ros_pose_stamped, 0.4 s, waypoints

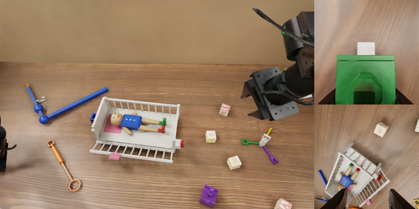R 340 -188 272, 33 27 -91, -85 -34 -41, 39. L 250 541 42, -14 48 -86, 93 36 5, 39. Camera 7 -5 703, 60 6 -80, 5 -100 -4
right_pose: {position: {x: 0.3397, y: -0.1880, z: 0.2719}, orientation: {x: -0.817, y: 0.535, z: -0.065, w: 0.206}}
right_gripper: {position: 0.0388}
left_pose: {position: {x: 0.2499, y: 0.5410, z: 0.0415}, orientation: {x: -0.542, y: -0.799, z: -0.166, w: 0.200}}
left_gripper: {position: 0.0389}

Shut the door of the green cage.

right_pose: {position: {x: 0.3401, y: -0.1879, z: 0.2711}, orientation: {x: -0.818, y: 0.533, z: -0.060, w: 0.209}}
right_gripper: {position: 0.0393}
left_pose: {position: {x: 0.2349, y: 0.5366, z: 0.0267}, orientation: {x: -0.545, y: -0.798, z: -0.140, w: 0.215}}
left_gripper: {position: 0.0272}
